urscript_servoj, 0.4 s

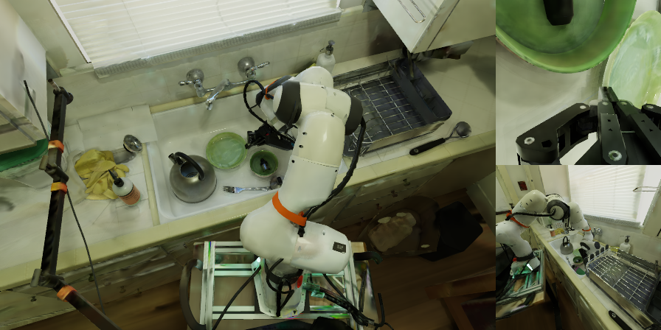R joints -15 56 14 -105 42 138 -54, 534 107 -142, -14 64 -76, -13 75 65, 3. Camera -174 107 1075, 45 0 -89, 0 -100 0
servoj([-0.2685, 0.9820, 0.2401, -1.8338, 0.7321, 2.4163, -0.9492])
rq_move(248)

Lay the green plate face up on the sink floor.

servoj([-0.2672, 0.9984, 0.2374, -1.8132, 0.7293, 2.4049, -0.9496])
rq_move(254)
